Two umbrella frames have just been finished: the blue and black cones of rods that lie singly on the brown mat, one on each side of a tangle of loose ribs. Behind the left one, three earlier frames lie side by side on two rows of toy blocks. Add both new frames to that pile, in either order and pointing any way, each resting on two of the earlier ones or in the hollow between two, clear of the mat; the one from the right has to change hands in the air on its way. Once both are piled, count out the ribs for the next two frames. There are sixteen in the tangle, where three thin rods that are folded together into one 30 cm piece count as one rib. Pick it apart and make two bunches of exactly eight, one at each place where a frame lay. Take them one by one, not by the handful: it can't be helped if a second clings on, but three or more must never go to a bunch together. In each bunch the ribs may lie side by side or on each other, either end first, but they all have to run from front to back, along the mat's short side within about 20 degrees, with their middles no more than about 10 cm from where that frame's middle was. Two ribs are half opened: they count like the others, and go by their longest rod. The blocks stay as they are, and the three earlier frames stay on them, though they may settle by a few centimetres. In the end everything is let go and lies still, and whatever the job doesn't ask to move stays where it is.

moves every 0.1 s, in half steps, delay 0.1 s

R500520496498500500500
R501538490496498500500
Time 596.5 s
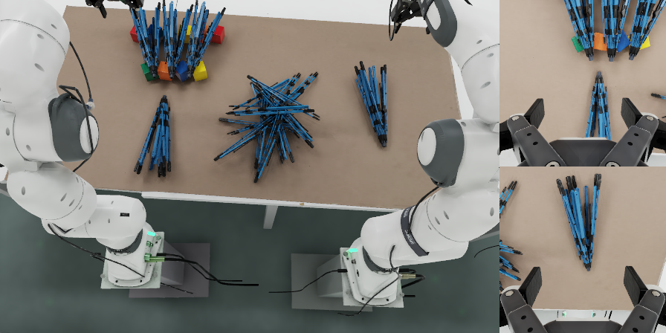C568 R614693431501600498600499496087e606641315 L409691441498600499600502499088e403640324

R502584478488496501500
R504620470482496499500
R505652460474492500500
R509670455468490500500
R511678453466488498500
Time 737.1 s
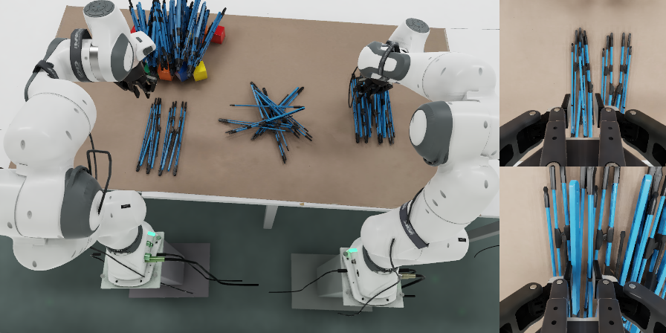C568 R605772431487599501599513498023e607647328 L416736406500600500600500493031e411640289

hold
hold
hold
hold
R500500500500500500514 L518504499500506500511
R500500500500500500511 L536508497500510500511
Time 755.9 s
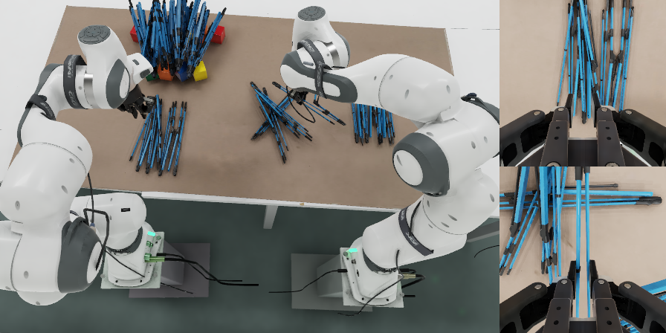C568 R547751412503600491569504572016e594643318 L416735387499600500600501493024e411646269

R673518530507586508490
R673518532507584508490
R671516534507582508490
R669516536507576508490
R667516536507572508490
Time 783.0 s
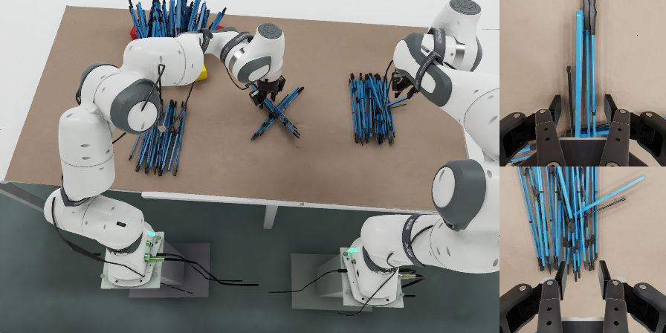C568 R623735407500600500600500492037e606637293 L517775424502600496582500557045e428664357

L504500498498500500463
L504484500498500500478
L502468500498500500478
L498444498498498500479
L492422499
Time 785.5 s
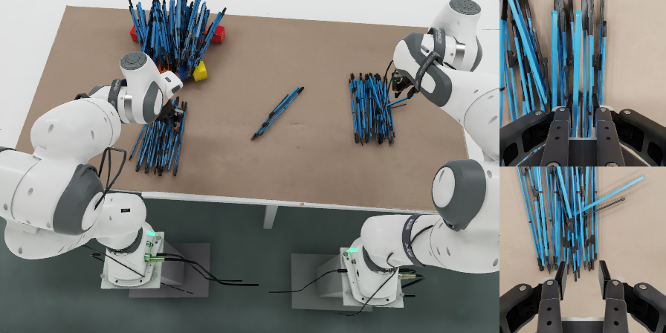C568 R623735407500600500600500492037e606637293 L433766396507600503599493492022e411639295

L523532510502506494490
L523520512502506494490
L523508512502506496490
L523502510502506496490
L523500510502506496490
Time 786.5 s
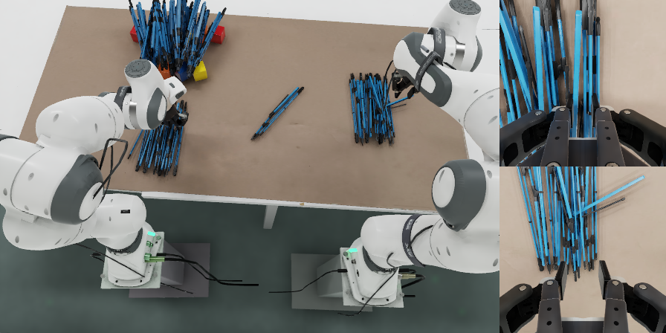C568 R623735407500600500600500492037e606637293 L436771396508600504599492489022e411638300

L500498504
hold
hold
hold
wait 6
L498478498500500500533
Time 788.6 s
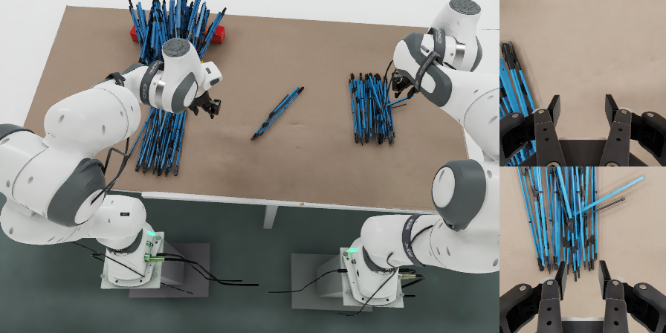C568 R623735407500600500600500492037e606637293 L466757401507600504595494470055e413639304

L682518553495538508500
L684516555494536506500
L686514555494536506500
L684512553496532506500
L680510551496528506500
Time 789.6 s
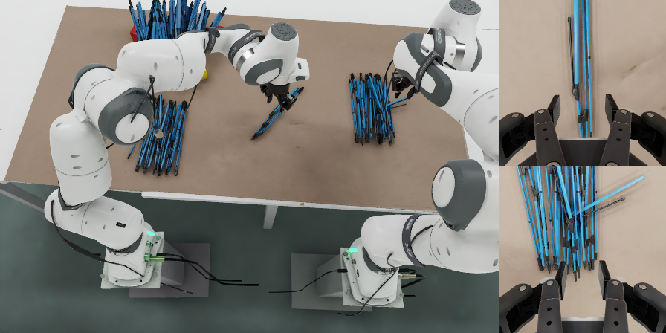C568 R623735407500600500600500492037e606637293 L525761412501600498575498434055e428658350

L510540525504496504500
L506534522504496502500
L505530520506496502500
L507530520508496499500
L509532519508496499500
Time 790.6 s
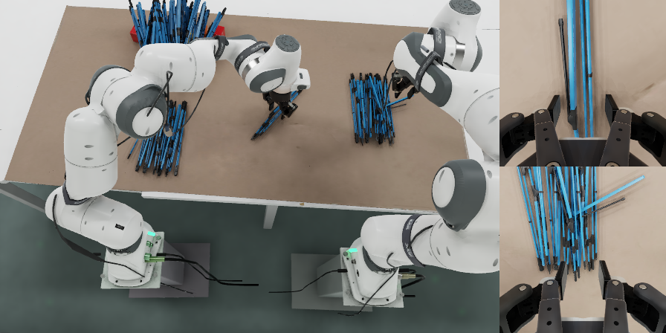C568 R623735407500600500600500492037e606637293 L526776413499600496575498433055e432665356

L505496518510496499500
L505496516508496499500
L505496516508496499500
L505496512506496500500
L504496506
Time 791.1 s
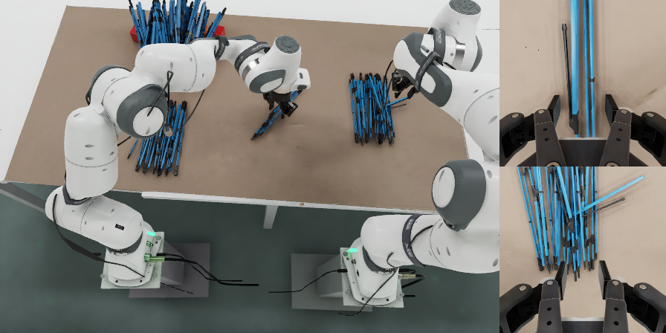C568 R623735407500600500600500492037e606637293 L527776415500600498575499434055e433665356

L504498502
hold
hold
hold
hold
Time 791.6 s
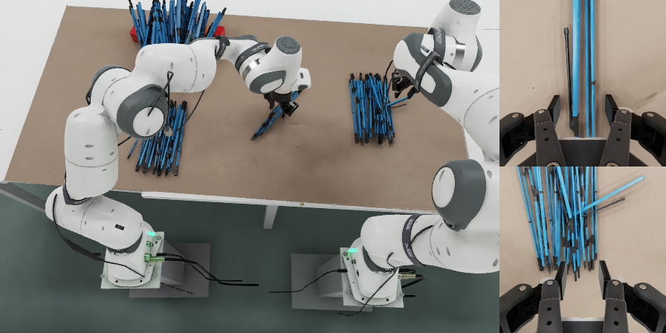C568 R623735407500600500600500492037e606637293 L527776415500600500576500435055e433665356

hold
L500500500500500500460
L500500500500500500460
L498500500500500500460
L498500500500500500463
L498480500500500500475
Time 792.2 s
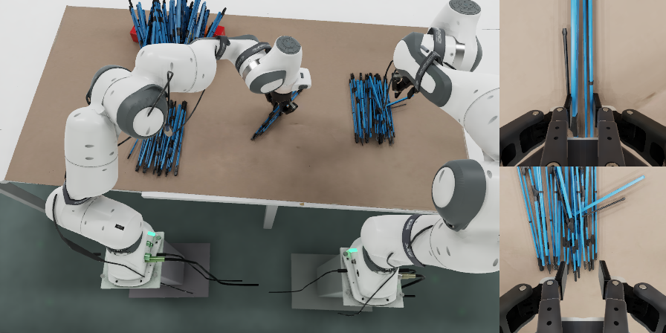C568 R623735407500600500600500492037e606637293 L527775415500600500576500435026e433665356

L498462500500500500475
L492438499500500500475
L480420495
L437428482498496502490
L400442471496492502490
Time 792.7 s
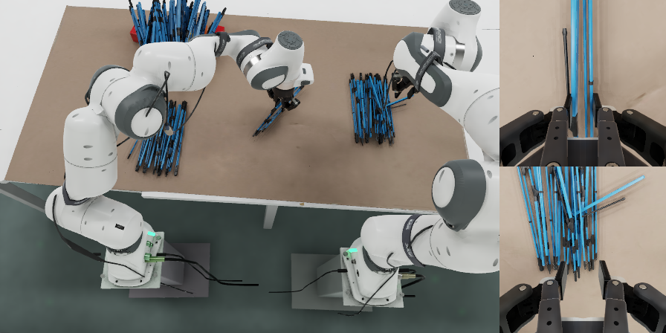C568 R623735407500600500600500492037e606637293 L529769417501600502576500435026e431663354

L346460455496486500490
L307472442496482500490
L283478435500476500490
L269478432502472502490
L266478428504468502490
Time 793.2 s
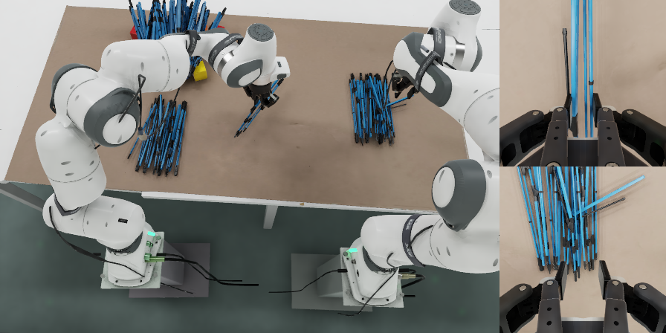C568 R623735407500600500600500492037e606637293 L506763413502600498583497445026e421651343

L268478428506466502490
L270478430508464501490
L273478434508464501490
L275476436508464499490
L281476435510464499490
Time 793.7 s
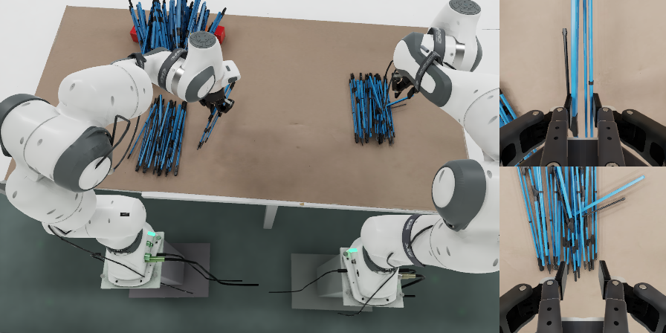C568 R623735407500600500600500492037e606637293 L469760404501600498594498465026e413640315

L285476437510466497490
L291478435508468497490
L309480435508474495490
L329482436506480496490
L370498443504486494490
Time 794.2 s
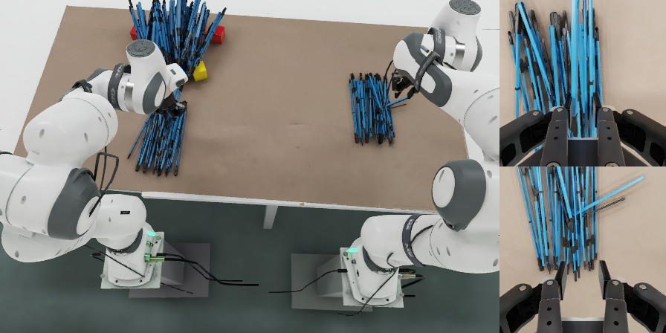C568 R623735407500600500600500492037e606637293 L431757397500600501599500485026e410639292

L404514451504490494490
L445540460502496496490
L472558470
L486560479
L493560484
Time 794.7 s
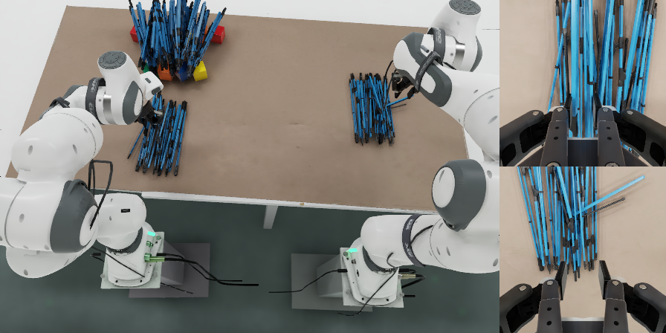C568 R623735407500600500600500492037e606637293 L416761392500600502600500491026e409640285

L497544490502500494490
L499530492502500494490
L500518494502500494490
L500510494502500494490
L499508492502500494490
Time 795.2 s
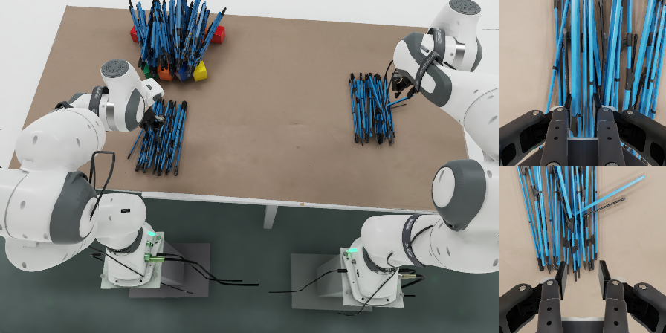C568 R623735407500600500600500492037e606637293 L416767391500600502600500491026e409639289

L499508492
L497508492
L493504492
L494502496
L494498498
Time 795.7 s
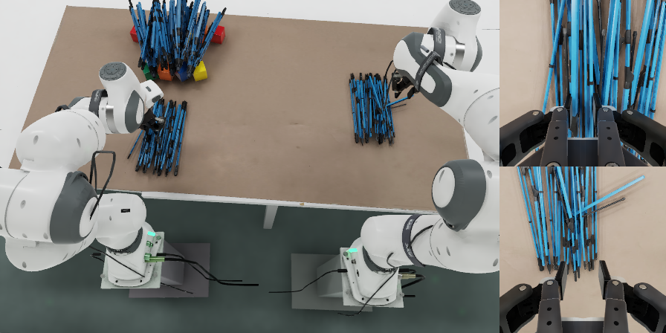C568 R623735407500600500600500492037e606637293 L416768390503600503600498491026e409639289

L496496500
L498494500
L500494500
L500494500
L500494500
L500496500
L500496500
L500496500
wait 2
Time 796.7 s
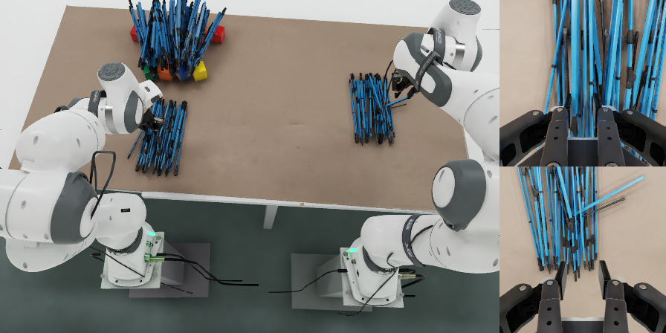C568 R623735407500600500600500492037e606637293 L416768391503600503600498491026e409639288

hold
hold
L500500496
L500500496498500500514
L500500496498500500511
L500484496498500500511
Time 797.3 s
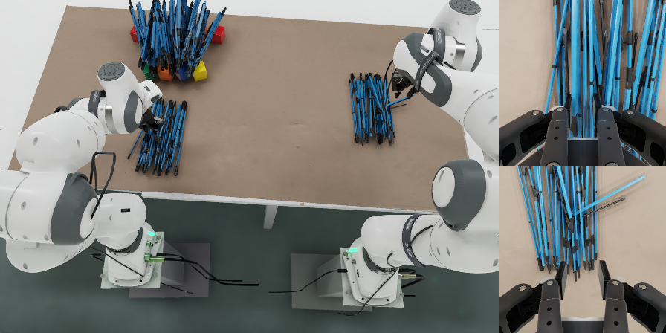C568 R623735407500600500600500492037e606637293 L416768391503600504600498491029e409640288

L500468496
L500434498
L500404502
L502380506
L500368506498500504500
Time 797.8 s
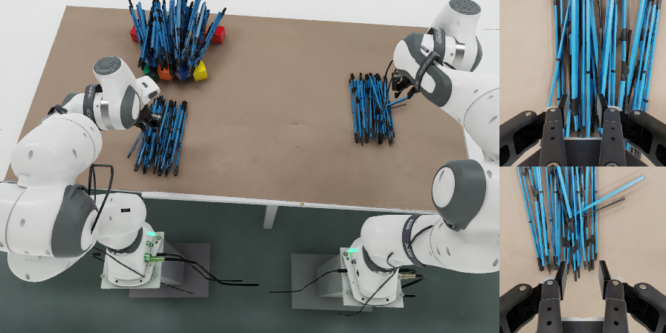C568 R623735407500600500600500492037e606637293 L416760389503600502600497491037e410641282

L498374506496498506500
L492384507495498508500
L489412509497496508500
L485436509497494508500
L483466509497494508500
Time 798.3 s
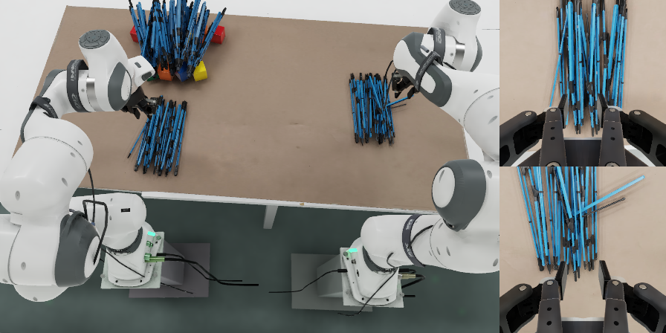C568 R623735407500600500600500492037e606637293 L418739389504600501599496490037e410645271

L483484509497494508500
L483492509497494508500
L485496509497494508500
L485496509497494508500
L489496511498494506500
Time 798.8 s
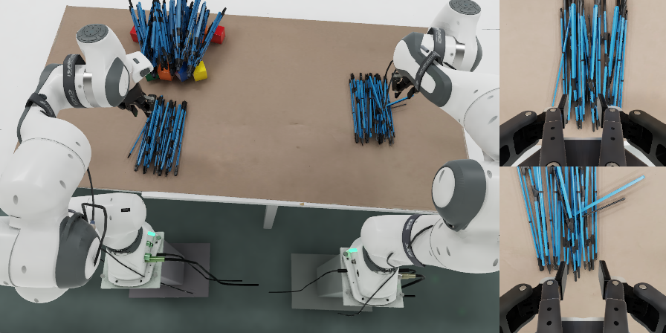C568 R623735407500600500600500492037e606637293 L417736389502600501600498491037e410645271

L495500510
L499502508
L500506506
L502506506
L502506504
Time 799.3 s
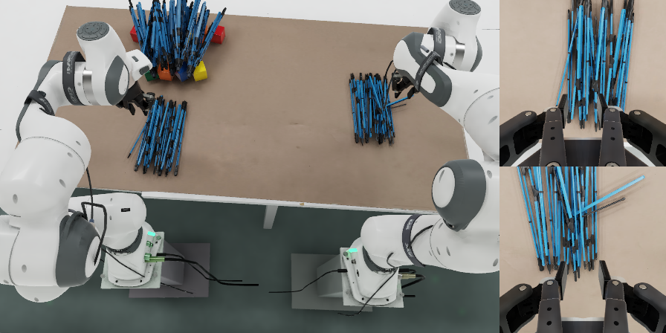C568 R623735407500600500600500492037e606637293 L415735390500600501600500493037e410645271

L502502504
hold
hold
hold
hold
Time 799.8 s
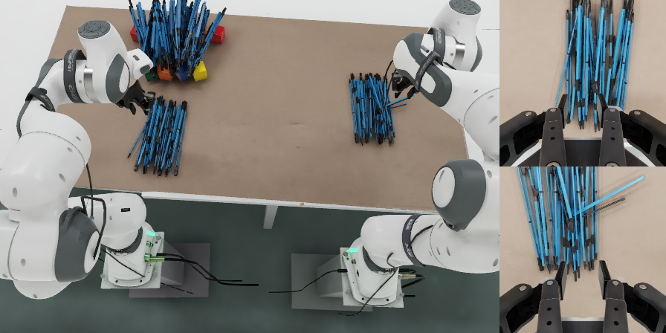C568 R623735407500600500600500492037e606637293 L416735390500600500600500493037e410644273

hold
R500500500500500500540 L500500498500500500540
R500500500500500500540 L500500498500500500540
R500500500500500500540 L500500498500500500540
R500500500500500500536 L500500498500500500537
R500500500500500500523 L500500498500500500525
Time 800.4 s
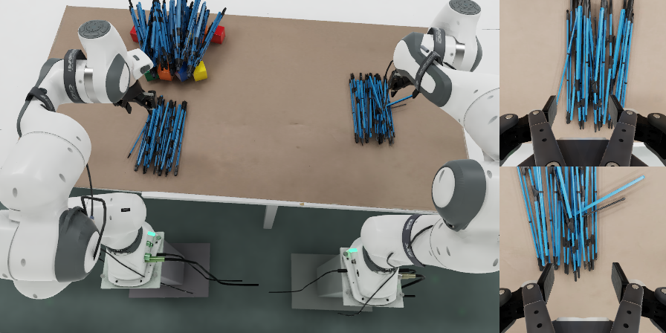C568 R623735407500600500600500492071e606637293 L416735390500600500600500493069e410644273

R500500500500500500510 L500500498500500500513
hold
hold
hold
hold
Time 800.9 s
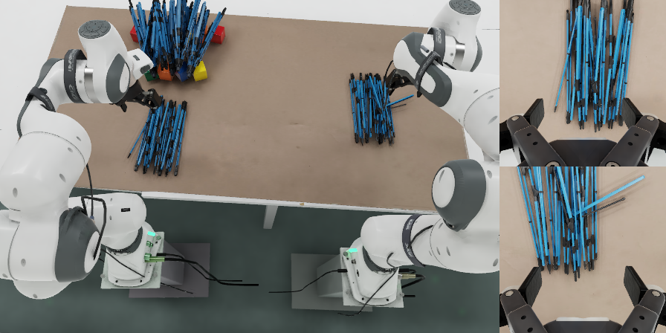C568 R623735407500600500600500492087e606637293 L416735390500600500600500493088e410644273

hold
hold
hold
hold
hold
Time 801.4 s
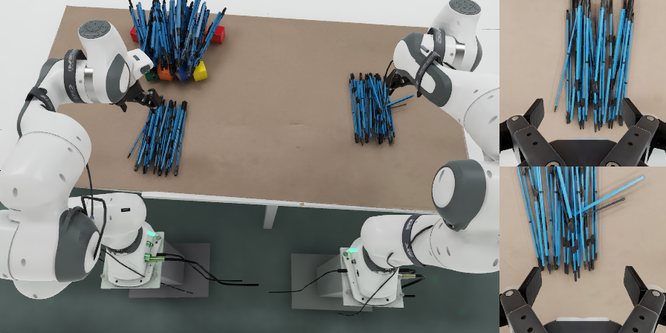C568 R623735407500600500600500492087e606637293 L416735390500600499600500493088e410644273

hold
hold
hold
hold
hold
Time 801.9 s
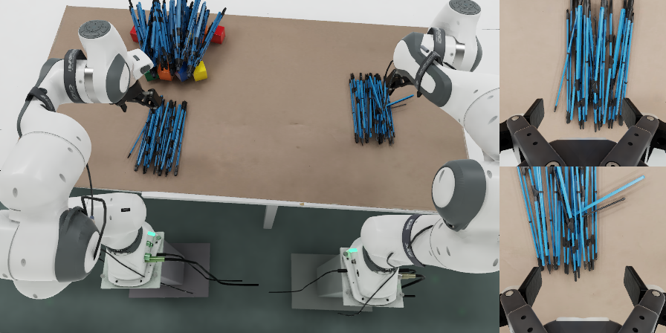C568 R623735407500600500600500492087e606637293 L416736390500600499600500493088e410644273

done
